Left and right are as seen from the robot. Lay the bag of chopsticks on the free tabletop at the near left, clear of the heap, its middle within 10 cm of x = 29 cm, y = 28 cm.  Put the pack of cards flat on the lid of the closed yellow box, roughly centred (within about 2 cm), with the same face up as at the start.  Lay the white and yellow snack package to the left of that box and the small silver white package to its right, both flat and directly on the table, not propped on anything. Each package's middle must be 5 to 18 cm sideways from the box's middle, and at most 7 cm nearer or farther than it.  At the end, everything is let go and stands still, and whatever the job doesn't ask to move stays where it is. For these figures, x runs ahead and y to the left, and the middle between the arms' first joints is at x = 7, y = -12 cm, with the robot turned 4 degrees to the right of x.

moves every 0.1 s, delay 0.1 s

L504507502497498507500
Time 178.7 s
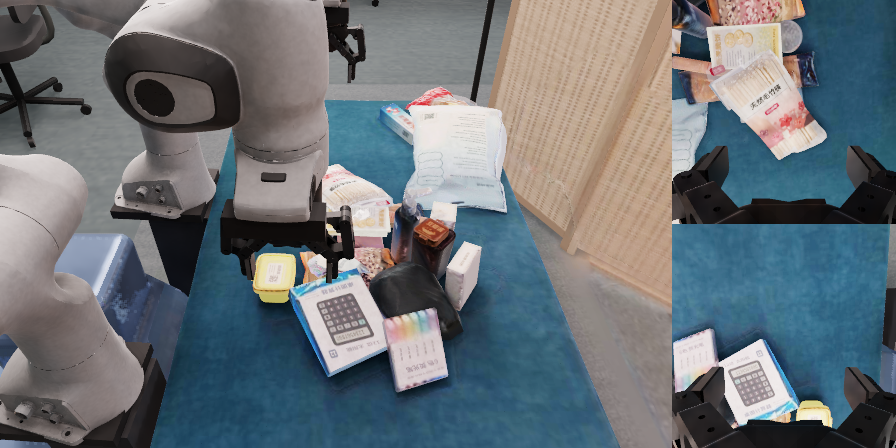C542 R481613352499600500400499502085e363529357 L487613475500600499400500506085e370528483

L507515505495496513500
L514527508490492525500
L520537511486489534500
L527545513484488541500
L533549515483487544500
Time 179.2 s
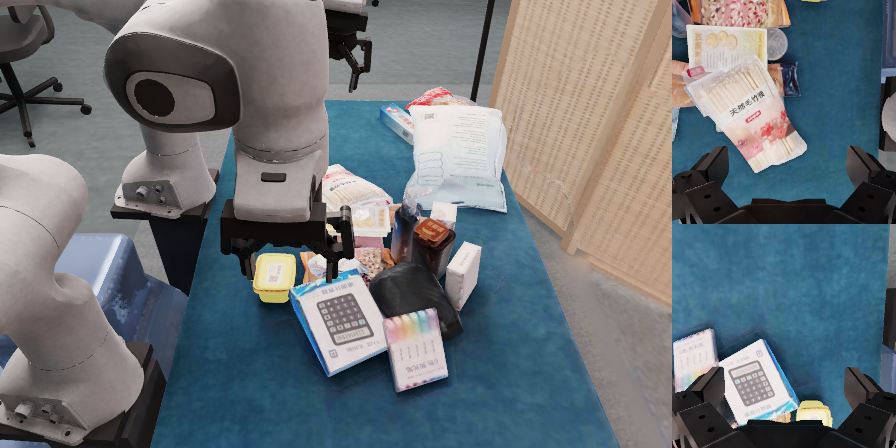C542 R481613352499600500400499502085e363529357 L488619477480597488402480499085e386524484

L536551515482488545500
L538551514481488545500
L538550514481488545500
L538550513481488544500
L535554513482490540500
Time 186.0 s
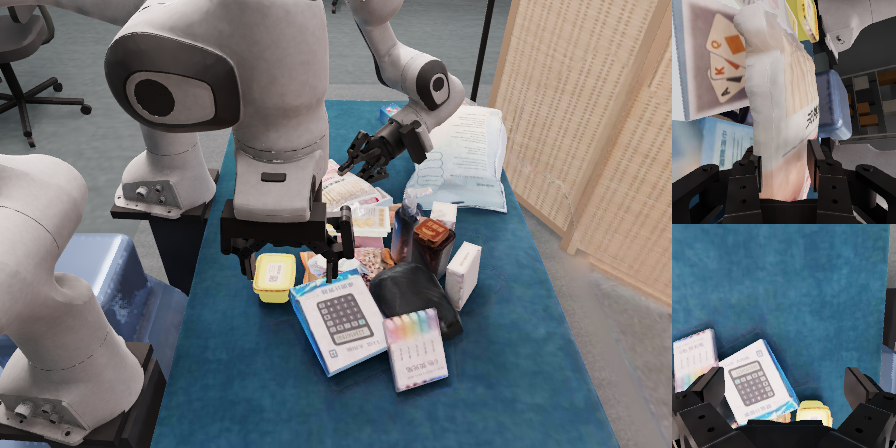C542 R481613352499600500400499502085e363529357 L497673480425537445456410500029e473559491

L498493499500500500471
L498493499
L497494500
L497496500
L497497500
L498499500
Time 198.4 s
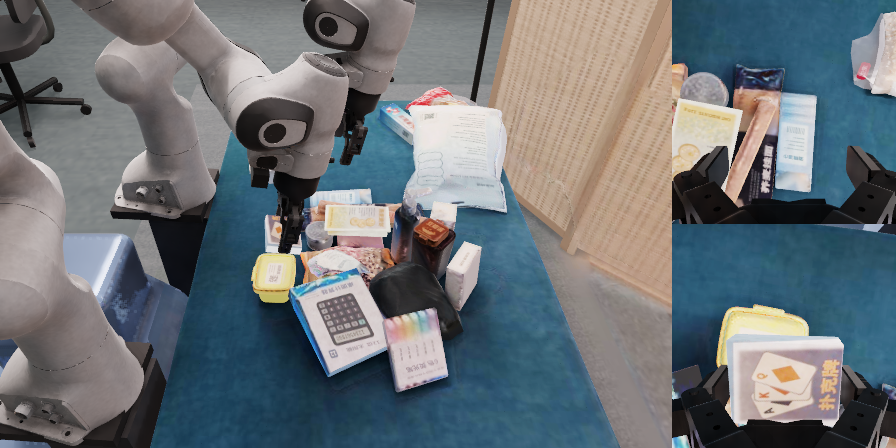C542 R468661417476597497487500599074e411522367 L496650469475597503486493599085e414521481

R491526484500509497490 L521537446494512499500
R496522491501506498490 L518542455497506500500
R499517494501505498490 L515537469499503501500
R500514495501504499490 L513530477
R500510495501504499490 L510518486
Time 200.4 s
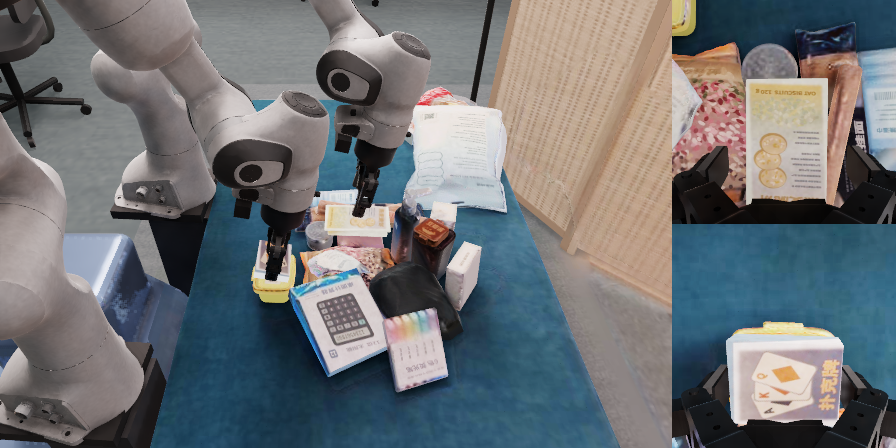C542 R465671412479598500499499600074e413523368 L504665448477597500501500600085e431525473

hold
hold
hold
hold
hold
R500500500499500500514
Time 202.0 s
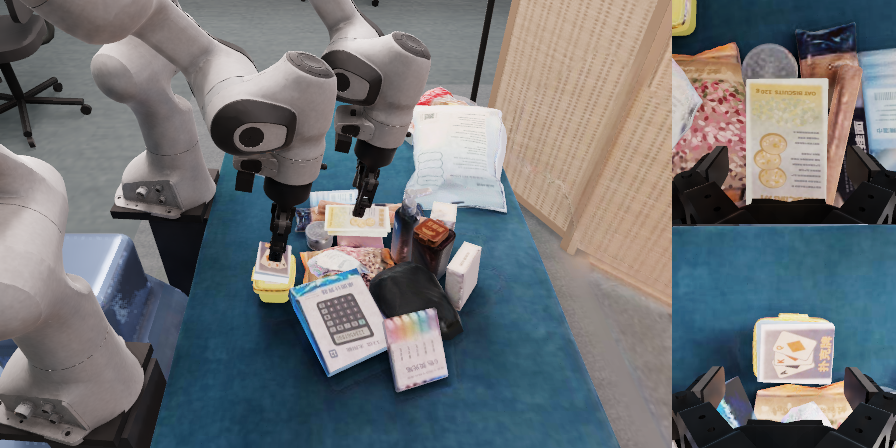C542 R469654407480598500498500600085e398521363 L504665448477597500501500600085e431525473

R518482398499501494500e458504495
R511487395498501494500
R506488396498501494500
R495489399498501494500 L499510500
R487490400499501494500 L499520500
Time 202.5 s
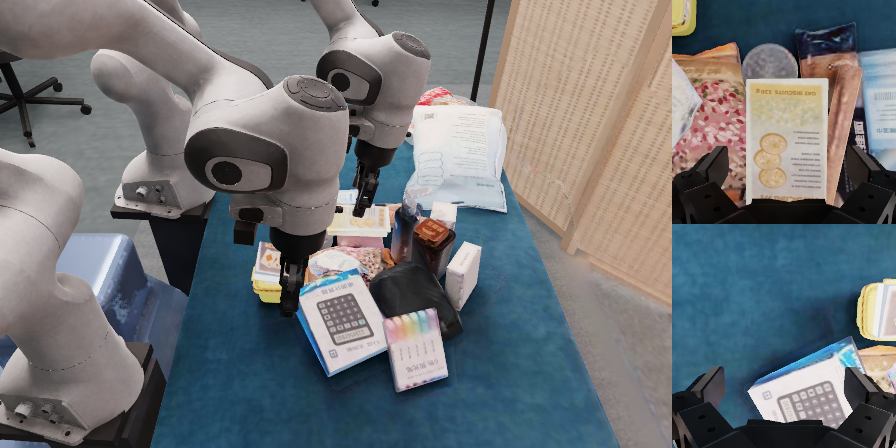C542 R477647371488599501501499600085e383522360 L504665448477597500501500600085e432526472

R473492404499500494500 L499529500
R463494407499500493500 L498534500
R456496419498500493500 L497532500
R452497429498500493500 L498528500
R457498446498500494500 L498521500
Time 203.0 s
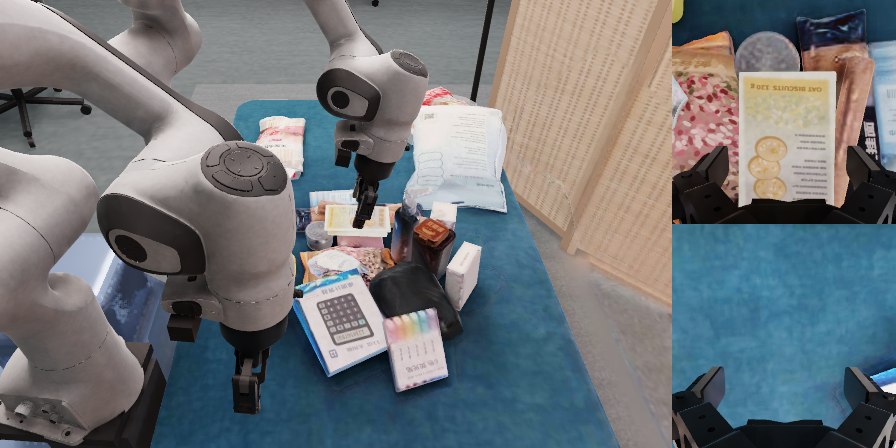C542 R468644334494600501504499600085e370526362 L504673448478597501501499600085e437528471

R463499457499500495500 L499516500
R473499471499499496500 L500512500
R481500480 L500510500
R489500489 L500507500
R494500494 L500505500
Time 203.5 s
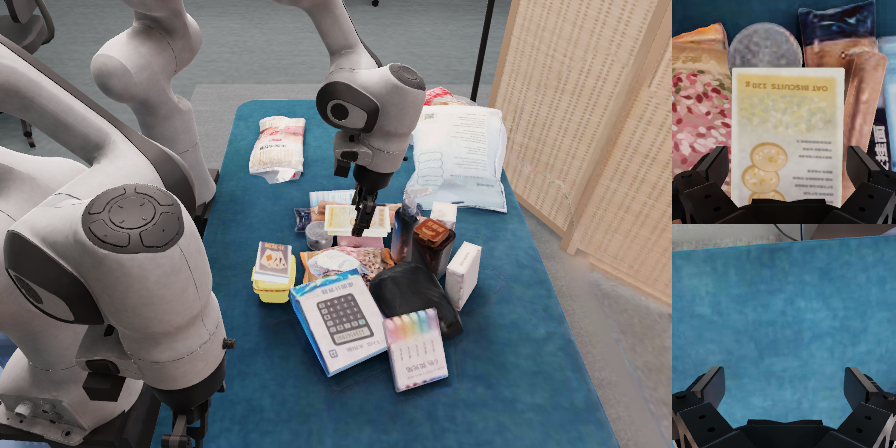C542 R457644320500600501504499600085e360532369 L503678448477597501500499600085e440530469

R496500497 L500504500
R497501497 L500503499
R497501498 L500503500
L500502500
hold
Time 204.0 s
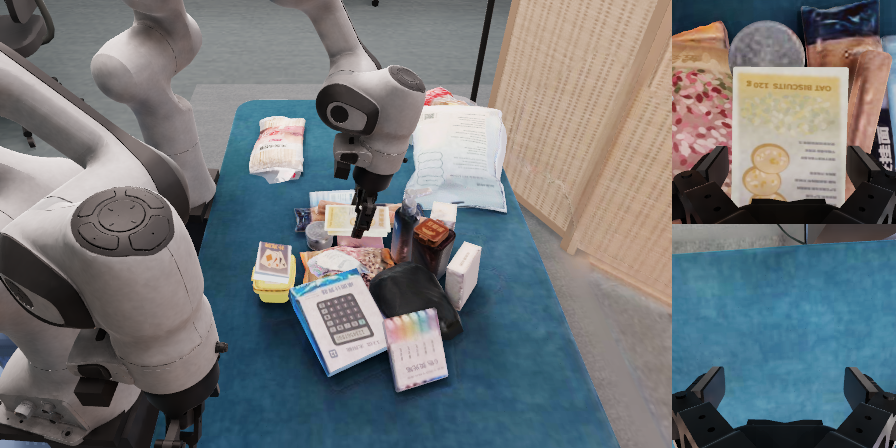C542 R456644319500600500503500600085e359532369 L503679448477597501500499600085e441530469

hold
hold
hold
hold
hold
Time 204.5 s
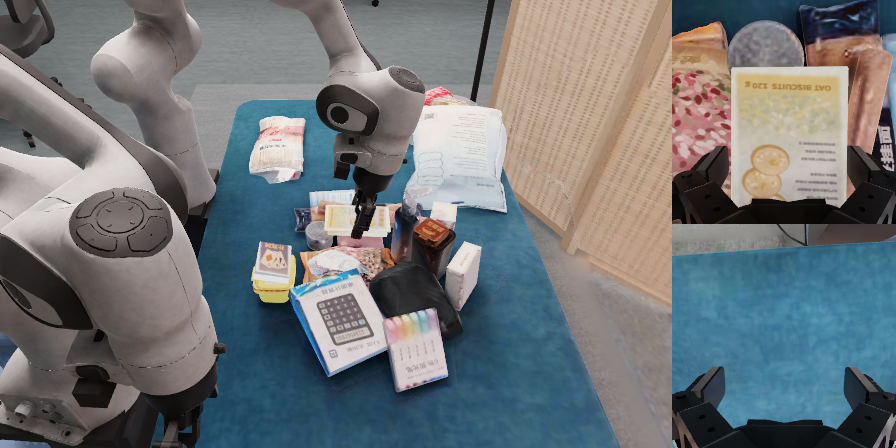C542 R456644319500600500503500600085e359532369 L503679448477597500501500600085e441530469

hold
hold
hold
hold
L500499500500500500460
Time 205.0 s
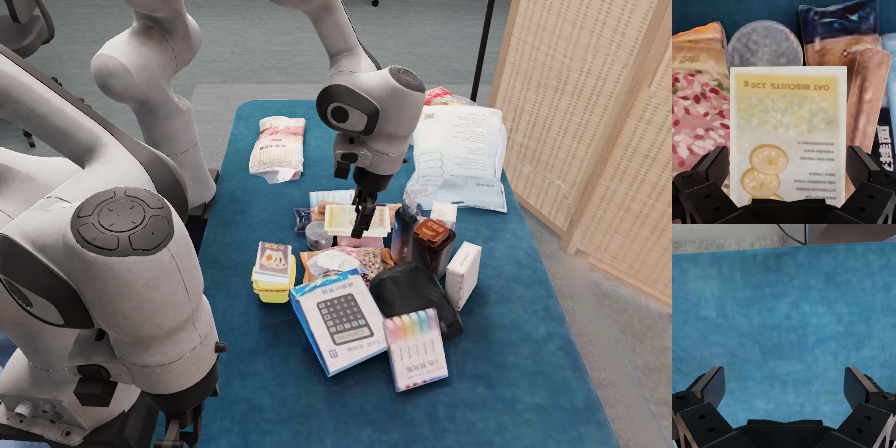C542 R456644319500600500503500600085e359532369 L503679448477597500501500600085e441530469

L500499500500500500460
L500498500500500500460
L500498500500500500460
L499498500500500500460
L497498500500500501460
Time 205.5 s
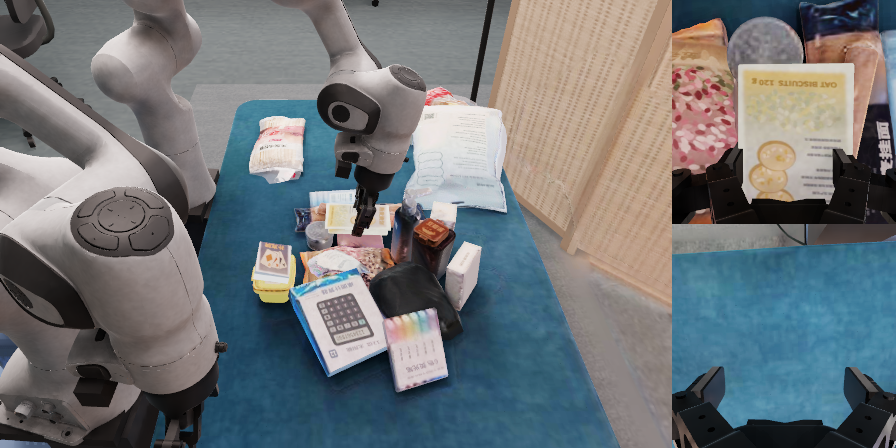C542 R456644319500600500503500600085e359532369 L504679448478598500501500600056e441530469

L497484501500500501460
L496470501500500501460
L477457500
L457446499
L429455498500498500490
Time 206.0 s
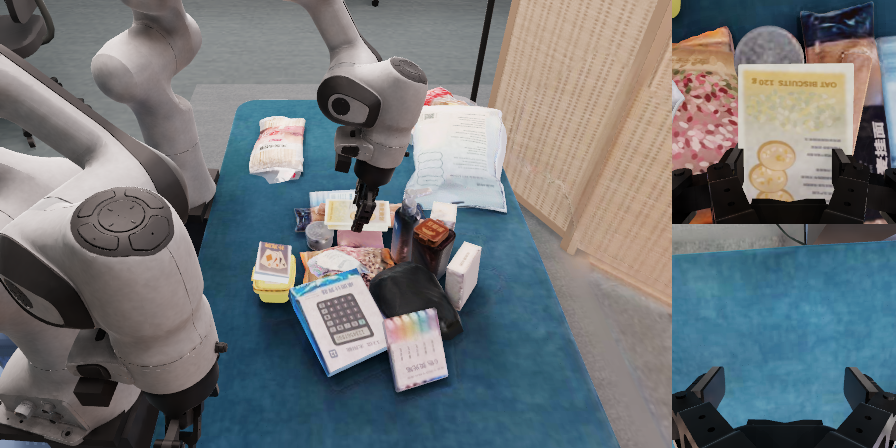C542 R456644319500600500503500600085e359532369 L503674447477597500502501600056e436528471

L407468498501497500490
L392481498501496500490
L387488499502496499490
L396503499501495498490
L408516500501495497490
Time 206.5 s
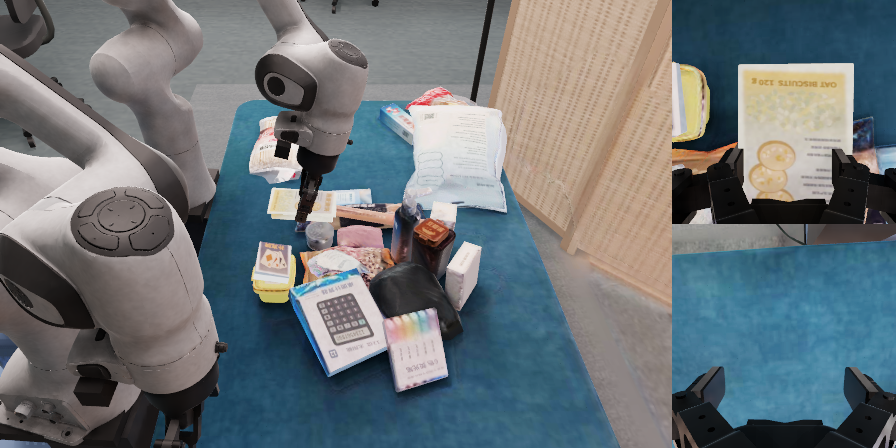C542 R456644319500600500503500600085e359532369 L472666444474597500501501600056e414521476

L436532501500496496490
L460543502501497496490
L480542502501497497490
L491538500
L496530498
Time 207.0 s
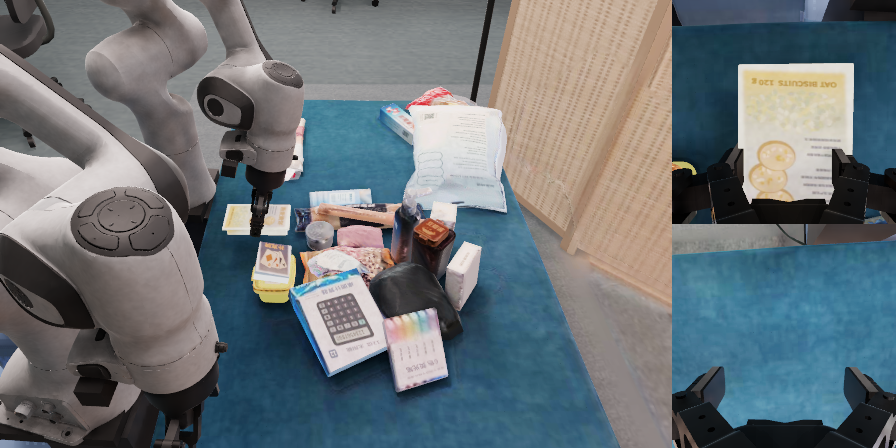C542 R456644319500600500503500600085e359532369 L452678444478598498498501600056e408521476

L498524498
L500517496
L501512495
L501508495
L501505495
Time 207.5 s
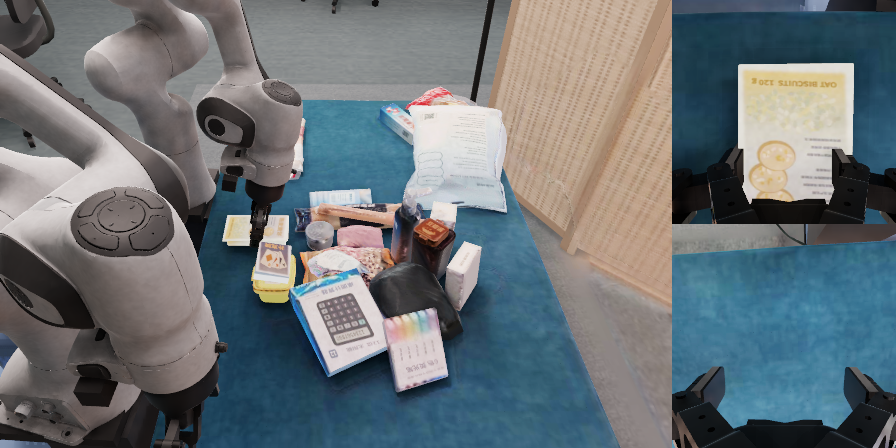C542 R456644319500600500503500600085e359532369 L451685445478597499497500600056e419523470

L501503496
L500501496
L500501496
L500501496
L500501497
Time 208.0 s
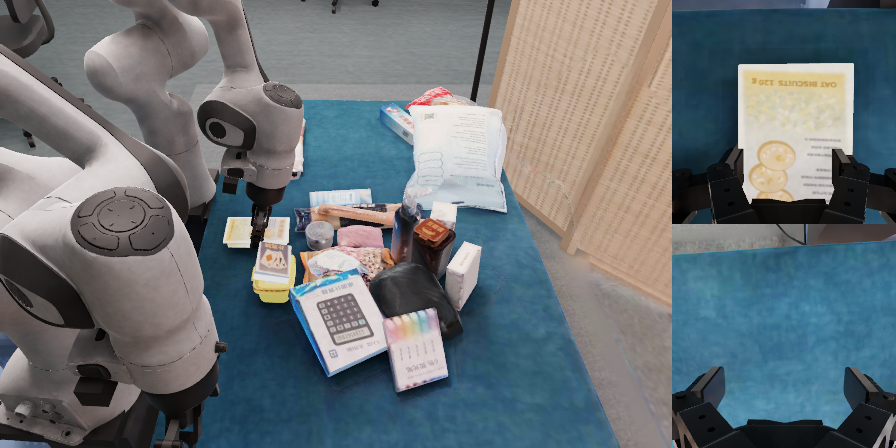C542 R456644319500600500503500600085e359532369 L452686444478597499497500600056e420523469

hold
hold
hold
hold
hold
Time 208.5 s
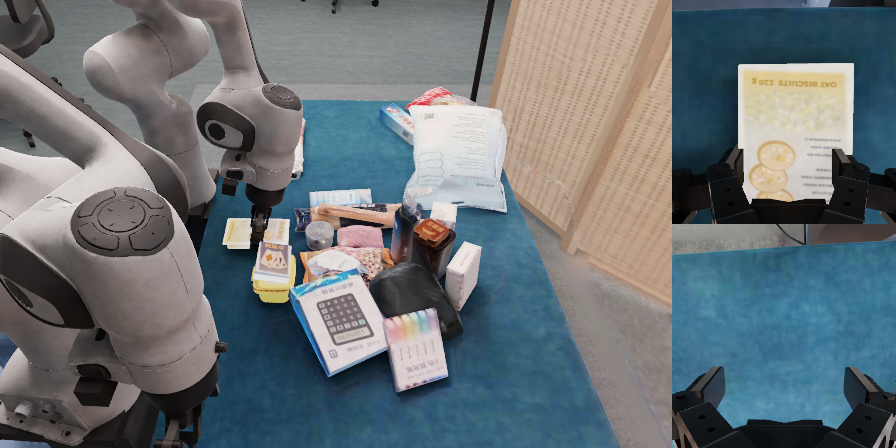C542 R456644319500600500503500600085e359532369 L452686444478597499498500600056e421523468

hold
hold
L500499500500500500529
L500499500500500500529
L500499500500500500529
L500498500500500500522
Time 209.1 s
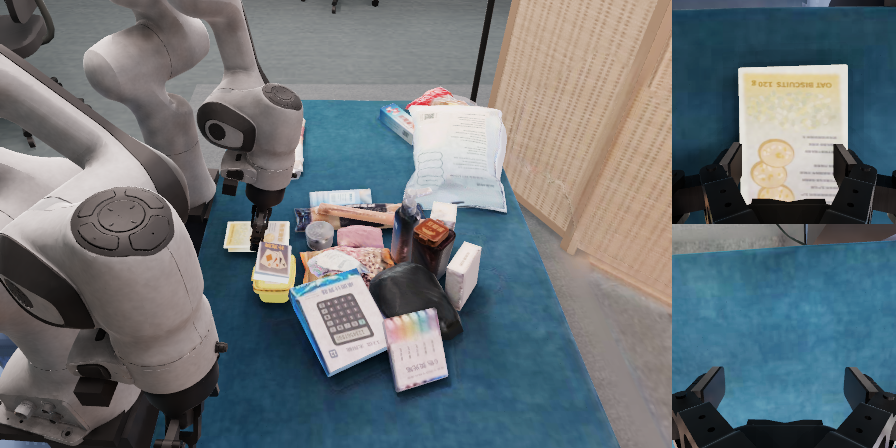C542 R456644319500600500503500600085e359532369 L452686444478597499497500600067e420523468

L500485500500500500514
L499472501500500500506
L499450501
L499431502
L513423497501499497500
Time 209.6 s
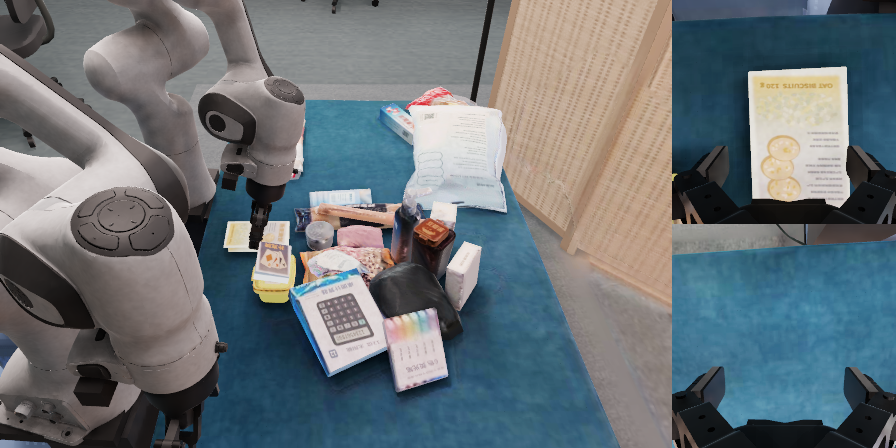C542 R456644319500600500503500600085e359532369 L452680442476597499499501600085e414522473

L527422492501500494500
L548443481502502489500
L564465472503503487500
L571486467504504487500
L574500463504504488500
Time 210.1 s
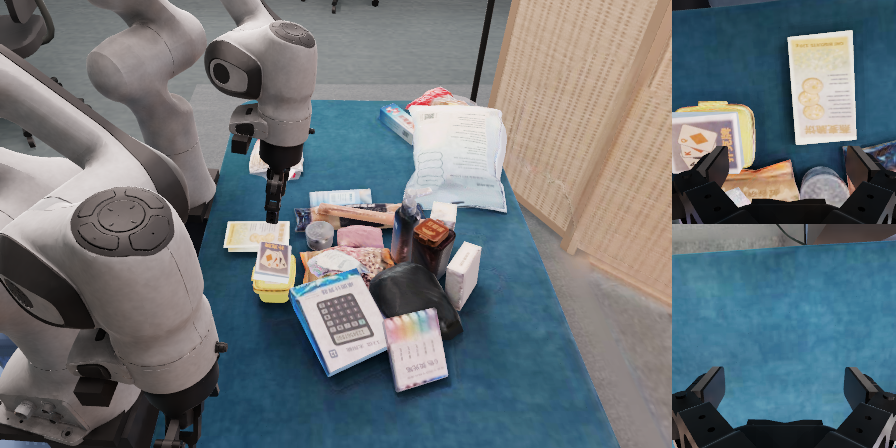C542 R456644319500600500503500600085e359532369 L467657433488599496504505600085e395521482

L569512464504503491500
L562518467504502492500
L544525478503501496500
L528530487503499498500
L515526496503498500500
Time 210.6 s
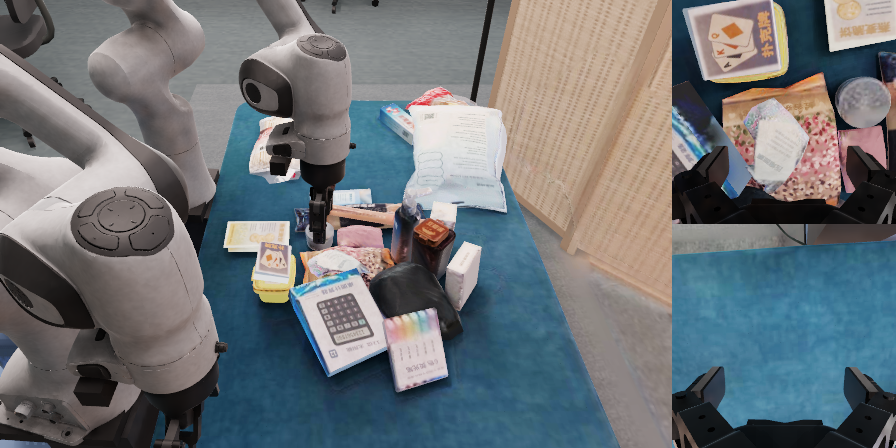C542 R456644319500600500503500600085e359532369 L489658421500600498511502599085e413521473

L508520500502498500500
L506511502502498499500
L505505503502498499500
L504502503502498499500
L504501503502498499500
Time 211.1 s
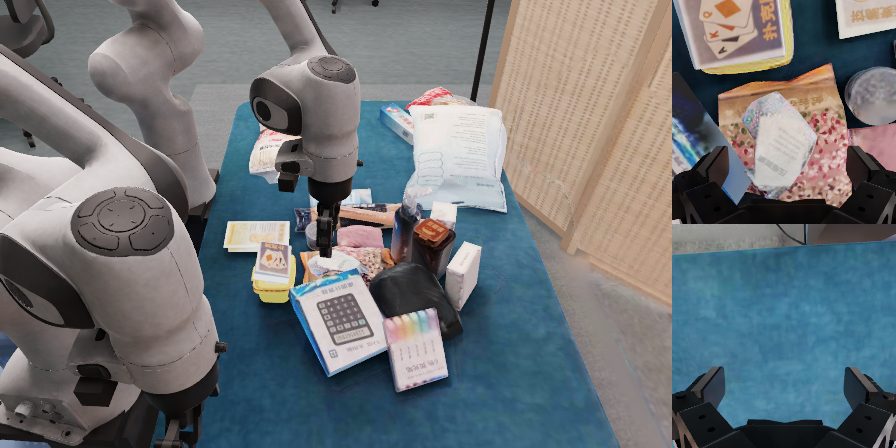C542 R456644319500600500503500600085e359532369 L491664420499600498512502599085e420523470

L504501503502498499500
L503501504502498499500
L503502503
L502502502
hold
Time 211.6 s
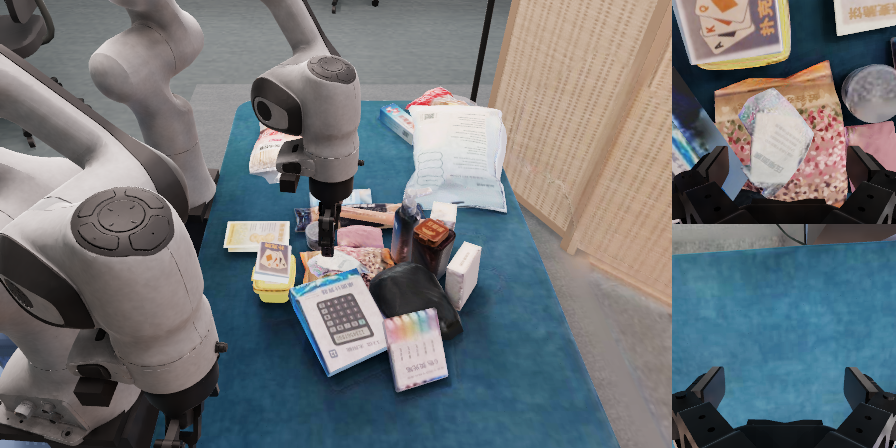C542 R456644319500600500503500600085e359532369 L491664421500600500510500599085e421523469

hold
hold
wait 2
L498507501
L497515502
L497521502
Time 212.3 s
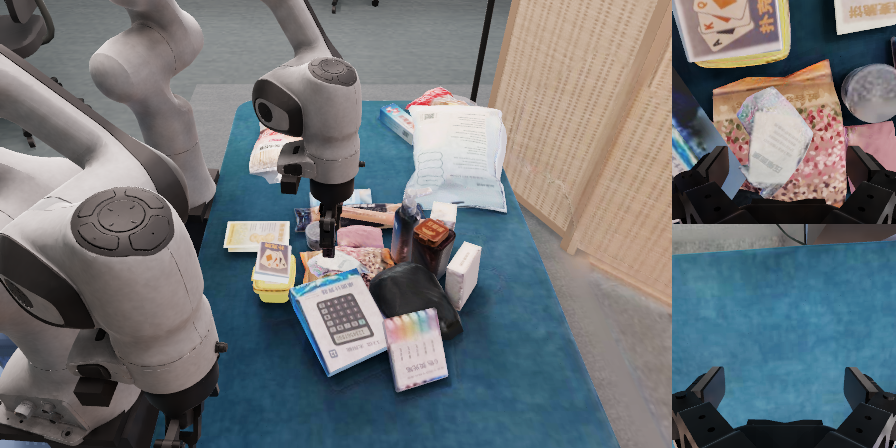C542 R456644319500600500503500600085e359532369 L492665421500600500510500600085e422523469

L496524503
L496523503
L497521503
L498518503
L498516503
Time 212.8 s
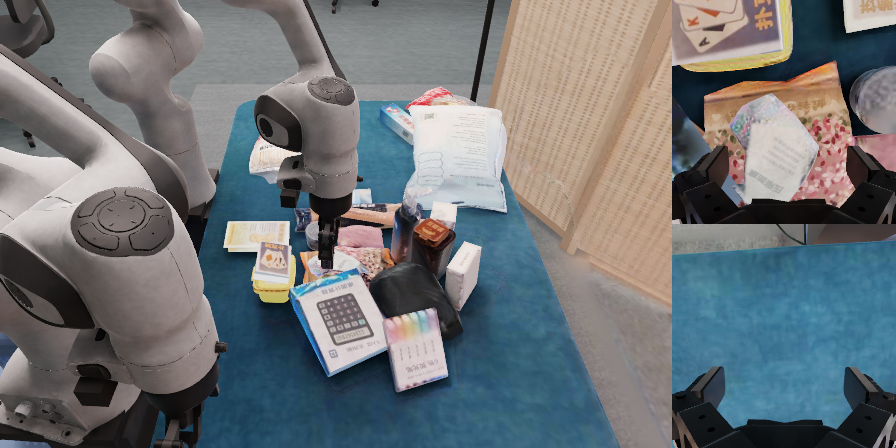C542 R456644319500600500503500600085e359532369 L491673420499600500510500599085e428525467

L499515504
L499514504
L500512504
L500510504
L501506504
